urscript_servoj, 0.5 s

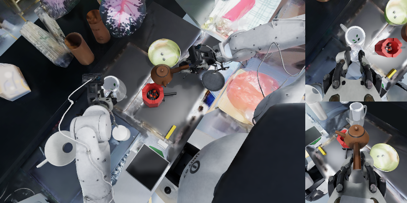R joints -75 28 35 -122 -21 -18 -25, 333 -324 184, 61 62 -50, 71 -70 0, 22. L joints 33 -76 -43 -90 44 1 -71, 516 -34 200, 42 -49 -76, -76 -65 -1, 20. Camera 246 16 885, 14 -20 -97, -81 -58 0
servoj([-1.3044, 0.4963, 0.6161, -2.1231, -0.3700, -0.3197, -0.4420]) # right
rq_move(209) # right
servoj([0.5734, -1.3204, -0.7437, -1.5760, 0.7676, 0.0142, -1.2464]) # left
rq_move(212) # left

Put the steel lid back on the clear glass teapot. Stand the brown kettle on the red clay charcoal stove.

servoj([-1.3017, 0.5014, 0.6130, -2.1353, -0.3719, -0.3182, -0.4436]) # right
rq_move(255) # right
servoj([0.5676, -1.3147, -0.7349, -1.5751, 0.7561, 0.0192, -1.2397]) # left
rq_move(255) # left
